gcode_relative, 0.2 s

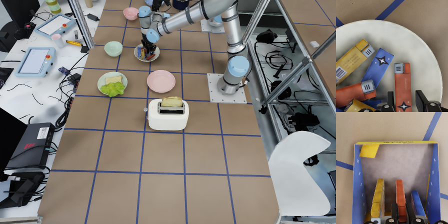R 549 -265 86, 24 9 -97, -35 94 0, 12. L 557 101 51, -8 5 -100, -75 66 9, 32. Camera 456 1138 999, -4 -49 -87, -100 -1 5

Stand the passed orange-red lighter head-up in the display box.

T1 G91 G1 X0.2 Y0.3 Z-3.5 A0.0 B0.0 C0.0 S0.1
T2 G91 G1 X-0.1 Y0.4 Z-6.3 A0.0 B0.0 C0.0 S32.3
